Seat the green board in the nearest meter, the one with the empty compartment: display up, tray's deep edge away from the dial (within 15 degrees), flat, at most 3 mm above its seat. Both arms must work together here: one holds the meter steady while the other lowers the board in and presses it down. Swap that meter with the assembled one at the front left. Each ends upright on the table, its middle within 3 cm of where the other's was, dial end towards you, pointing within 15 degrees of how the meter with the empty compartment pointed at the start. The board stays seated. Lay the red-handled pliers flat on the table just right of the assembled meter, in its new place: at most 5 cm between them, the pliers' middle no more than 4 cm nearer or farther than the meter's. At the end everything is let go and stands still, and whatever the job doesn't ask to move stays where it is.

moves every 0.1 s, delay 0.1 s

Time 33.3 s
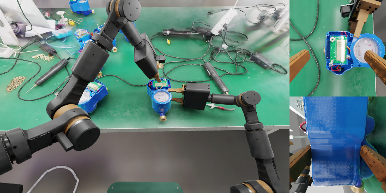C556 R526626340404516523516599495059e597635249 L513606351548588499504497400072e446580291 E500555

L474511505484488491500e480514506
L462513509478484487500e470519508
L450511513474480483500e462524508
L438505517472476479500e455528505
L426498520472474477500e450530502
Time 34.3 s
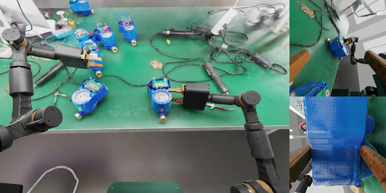C556 R526626340404516523516599495059e597635249 L440598365598518508520410460072e403601292 E500555

L405470497494484481500e458512488
L421473492497487485500e466508490
L442479490499490490500e476506491
L466488493500495495500e486503495
L488496497e494500498
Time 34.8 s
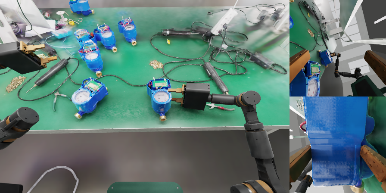C556 R526626340404516523516599495059e597635249 L403586362595495529504405468072e387606287 E500555

L498499500
hold
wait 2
L505508499497502502500e500500500
L518532496492509506500e499498502
L531557487487518510500e498495504
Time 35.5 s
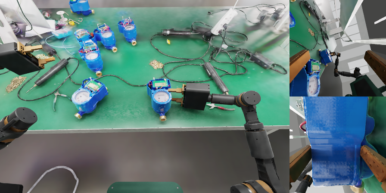C556 R526626340404516523516599495059e597635249 L406592361597500523506404473072e386605287 E500555

L534570475483523513500e498493506
L528568466482523513500e498493506
L519554465484521511500e498494505
L509533475490513507500e498495504
L502511491497505502500e500499501
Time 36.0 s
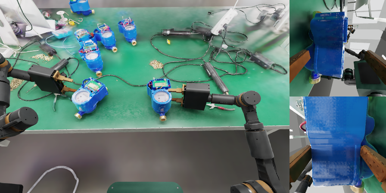C556 R526626340404516523516599495059e597635249 L419623345596521482521402497072e385603290 E500555

L501501499
hold
hold
hold
L504503499
L508506499
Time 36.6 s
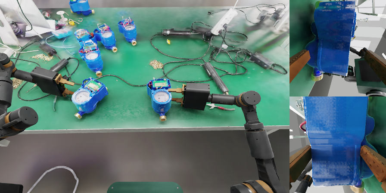C556 R526626340404516523516599495059e597635249 L419624345596521481521402496072e385603290 E500555

L510506499500501500500
L511505498
L511504498
L511503497e502509494
L509502498e500508494
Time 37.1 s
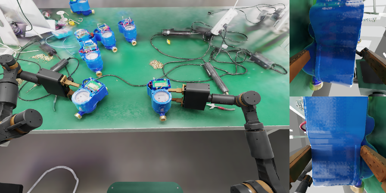C556 R526626340404516523516599495059e597635249 L425626344596521481521402496072e388605289 E500555

L506504497
Re507500500 L504502499
Re507500500 L502501500
L501500500500500500460
L501500500500500500460
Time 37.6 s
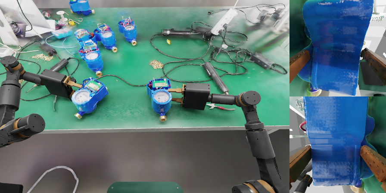C556 R526626339404516523516599496059e599635249 L427626344596521480521402496062e389607287 E500555

L500500499499500500460
L500500500500500500460
L500500500500500500460
L500500499500500500460
hold
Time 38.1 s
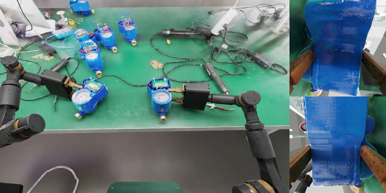C556 R526626339404517523516599496059e599635249 L427627344596522481521402496060e389607287 E500555

hold
R500495500 L500495500
R500490500 L500490500
R500489500 L500488501
R501488501 L500487501e495500499
